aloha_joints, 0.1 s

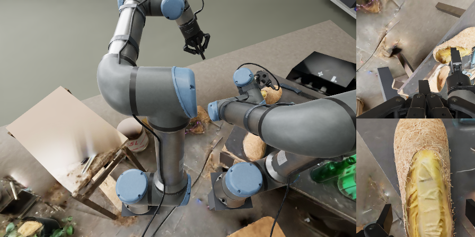R joints -78 -90 -140 -32 59 74, 428 -382 76, 23 -48 -85, -91 -42 0, 87. L joints -95 -110 -74 -104 62 -7, 534 -109 282, -31 -45 -84, 16 -89 42, 0. Camera -157 43 952, 49 -3 -87, -6 -100 0
[-1.657, -1.924, -1.288, -1.813, 1.081, -0.116, 0.00, -1.358, -1.564, -2.450, -0.553, 1.026, 1.291, 0.99]

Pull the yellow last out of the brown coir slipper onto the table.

[-1.657, -1.924, -1.288, -1.813, 1.081, -0.116, 0.00, -1.388, -1.665, -2.466, -0.422, 1.032, 1.257, 1.00]
